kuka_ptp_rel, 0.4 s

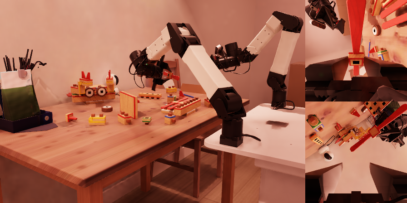R joints -6 77 27 33 -43 27, 363 -224 183, 77 60 -22, -36 69 63, 49. L joints -22 138 113 -22 71 -35, 450 -56 161, -15 -96 -25, 18 22 -96, 31. Camera -296 1139 334, 56 -80 -21, -82 -58 0

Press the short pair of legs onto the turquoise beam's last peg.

R: PTP_REL {A1 1.24, A2 9.71, A3 0.61, A4 14.12, A5 -4.85, A6 18.45}
R: GRIP(49.9)
L: PTP_REL {A1 -0.70, A2 4.06, A3 3.66, A4 6.91, A5 7.84, A6 -19.79}
L: GRIP(18.3)
